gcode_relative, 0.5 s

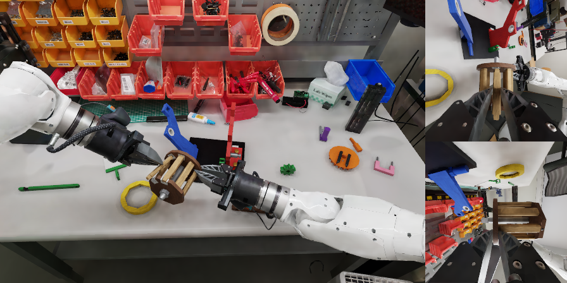R 452 107 158, 29 95 5, -95 29 9, 9. L 429 208 193, 9 -72 -69, -16 -69 71, 14. Camera 85 38 672, 67 7 -74, 10 -99 0

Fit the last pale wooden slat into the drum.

T1 G91 G1 X0.5 Y-0.1 Z0.3 A0.1 B0.1 C-0.1 S0.0
T2 G91 G1 X6.5 Y-1.5 Z-2.4 A-0.1 B-0.5 C0.5 S0.0
